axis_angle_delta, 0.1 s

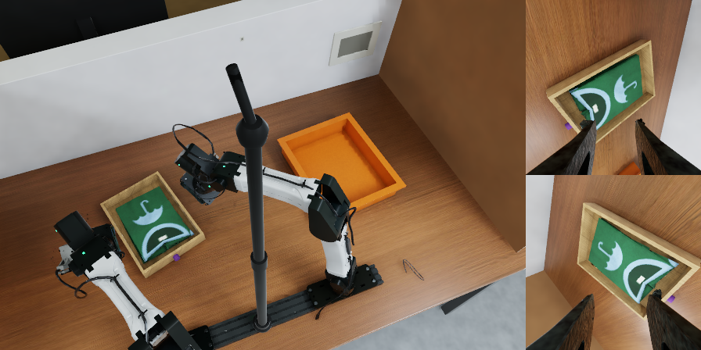R 351 77 221, 47 33 -82, -66 -49 -57, 35. L 275 322 213, 56 -1 -83, 83 -2 56, 35. Camera -263 95 1187, 51 -19 -84, -35 -94 0

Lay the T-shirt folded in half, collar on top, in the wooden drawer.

right position: 0.7 0.1 -0.1; rotation: 0.00 0.08 -1.00 0.3; gripper: 3.5
left position: 0.5 0.6 0.9; rotation: 0.31 -0.93 0.18 1.1; gripper: 3.5
